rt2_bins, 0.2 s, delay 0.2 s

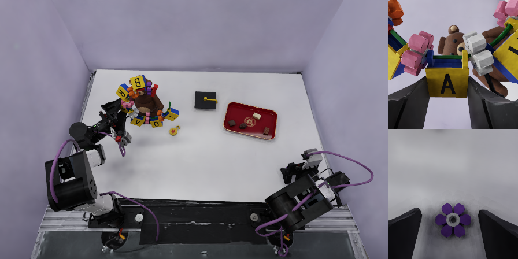R 192 -396 30, 87 19 -45, 20 -98 -4, 69. L 370 280 222, 67 -74 7, -11 -19 -97, 43. Camera -172 12 949, 52 0 -86, -1 -100 0

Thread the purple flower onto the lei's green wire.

0 128 128 124 127 128 127 50 128 128 128 128 128 128 255
